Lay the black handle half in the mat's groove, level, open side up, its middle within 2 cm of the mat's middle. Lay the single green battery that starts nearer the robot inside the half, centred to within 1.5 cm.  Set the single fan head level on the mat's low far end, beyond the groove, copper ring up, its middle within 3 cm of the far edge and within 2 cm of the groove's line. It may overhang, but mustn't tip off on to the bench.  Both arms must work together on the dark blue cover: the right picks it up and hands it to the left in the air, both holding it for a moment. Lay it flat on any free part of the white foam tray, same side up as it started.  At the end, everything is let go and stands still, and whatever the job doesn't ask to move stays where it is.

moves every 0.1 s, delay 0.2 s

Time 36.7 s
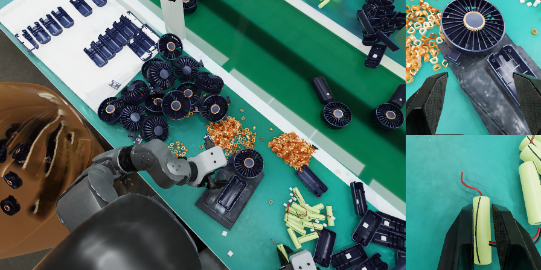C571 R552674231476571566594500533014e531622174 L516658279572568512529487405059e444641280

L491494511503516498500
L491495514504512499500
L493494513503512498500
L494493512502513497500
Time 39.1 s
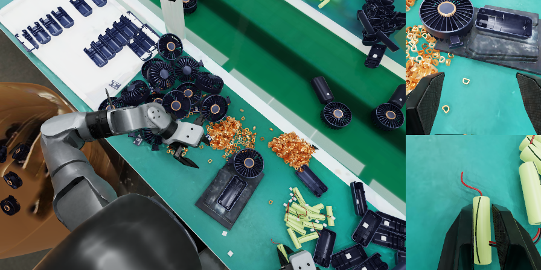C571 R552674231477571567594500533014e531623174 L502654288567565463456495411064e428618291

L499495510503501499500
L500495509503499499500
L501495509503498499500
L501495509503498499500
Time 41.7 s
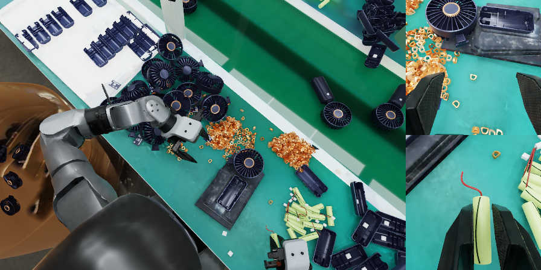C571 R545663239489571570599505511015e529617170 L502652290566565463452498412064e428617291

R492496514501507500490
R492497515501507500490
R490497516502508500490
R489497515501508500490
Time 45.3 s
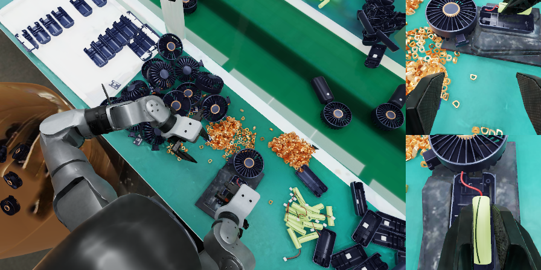C571 R524665267532572562582512444015e509647200 L502652290566565463452498412064e428617291

R495495507
R496495505
R497494505503499499490
R497494505503499499490
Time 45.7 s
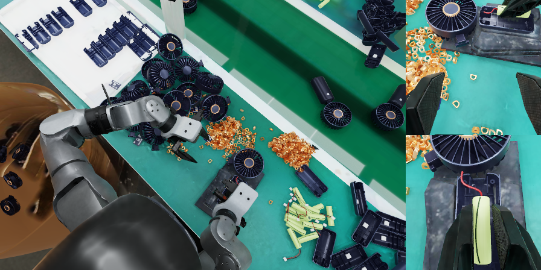C571 R524665268533572561581512442015e508647202 L502652290566565463452498412064e428617291

R497494505503499499490
R497495504
R498495503
R499496502
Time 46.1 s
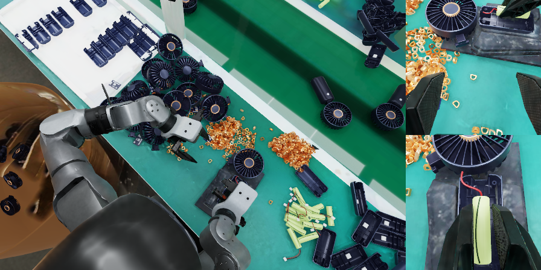C571 R523665269533572561581512442015e508647202 L502652290566565463452498412064e428617291

R500497502
hold
hold
hold
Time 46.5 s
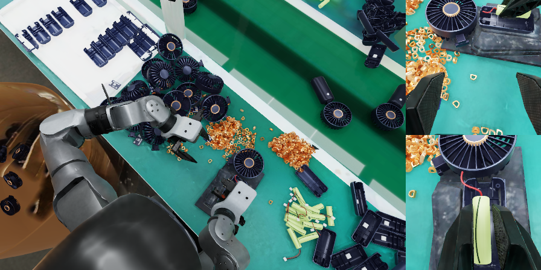C571 R523664269533570563581512443015e508647202 L502652290566565463452498412064e428617291

hold
R500502500
R500504500
R500506500
R499508499
R499507499
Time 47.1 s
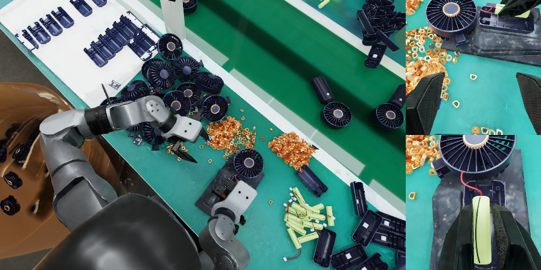C571 R523664270534570563581512443015e508647202 L502652290566565463452498412064e428617291

R499507499
R500507499
R500508499
R500508499
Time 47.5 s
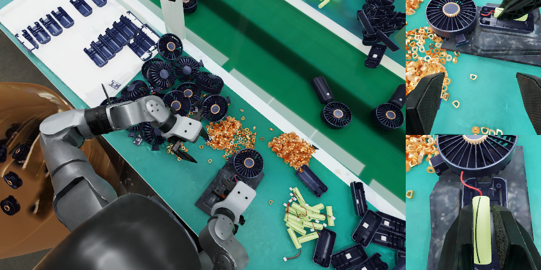C571 R523665270534570563581512443015e509647200 L502652290566565463452498412064e428617291

R499506499
R499504499
R499502499
R499502499
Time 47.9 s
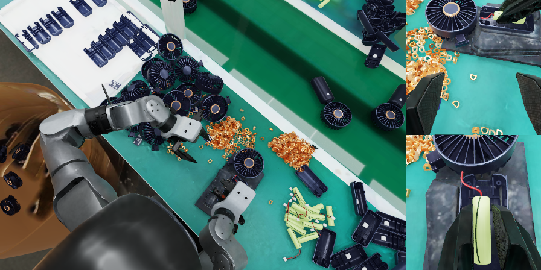C571 R523667270534570563581512443015e509646200 L502652290566565463452498412064e428617291

R499502499499500501514
R500502499499500501505
hold
hold
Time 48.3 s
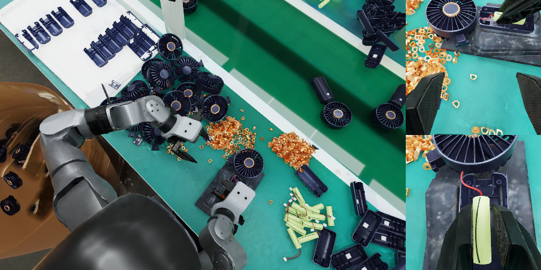C571 R523667270534570563581512443019e509646200 L502652290566565463452498412064e428617291

hold
hold
hold
hold
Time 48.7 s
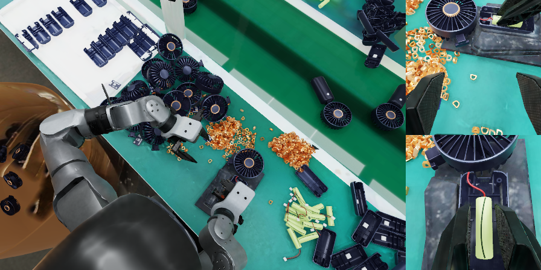C571 R523668269534570563581512443020e509647200 L502652290566565463452498412064e428617291

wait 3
R500491500
R500482500
R505481501501498499506
R511486500500496499506
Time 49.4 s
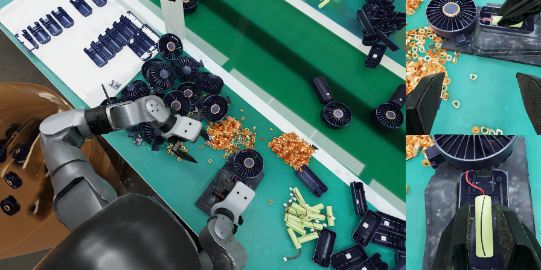C571 R523666269533571562581512443020e509647200 L502652290566565463452498412064e428617291

R516492499499495498500
R516493500499495499500
R513496499499496499500
R514498499499497500512
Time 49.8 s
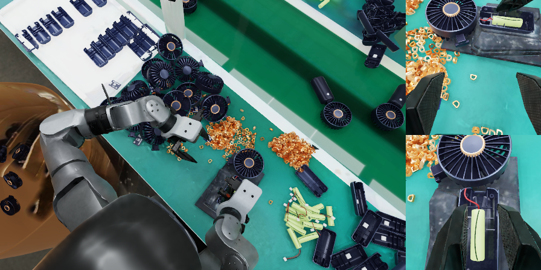C571 R526661270531570564583512446025e511647204 L502652291566565463452498412064e428617291

R516499500499496499512
R518500501499496499507e526492495
R518501500499495499500e527491493
R517500501499496500500
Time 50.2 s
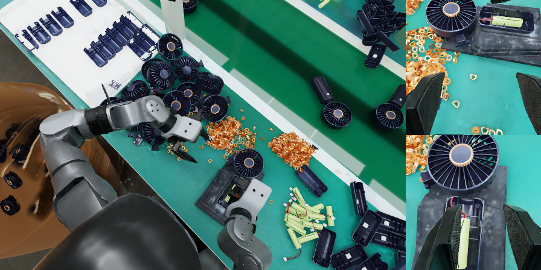C571 R531661270529571564586510450035e517645204 L502652291566565463452498412064e428617291

R516499502500496500500
R519499501500496499500
R516500500
R517499501500498498512
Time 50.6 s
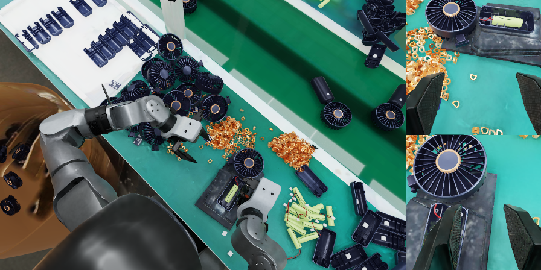C571 R536661270524572565589510456036e524643203 L502652291566565463452498412064e428617291

R519498501499498498512e518489496
R523498500499497498508e522486495
R522499501499497499500
R519499502500496499500
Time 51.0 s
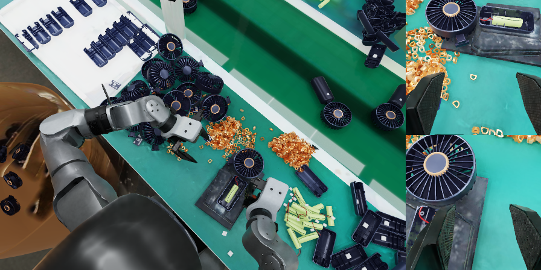C571 R540662270522572565591508460047e529640201 L502652291566565463452498412064e428617291

R523498502500497498500
R524497501500497497500
R519497501
R519496501500498498512
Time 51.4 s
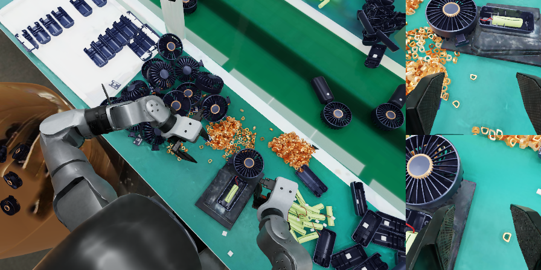C571 R545662270517574565594509466048e534636200 L502652291566565463452498412064e428617291

R521496501501498498512
R526496501500498497507
R525496501501497497500
R525495502500497497500
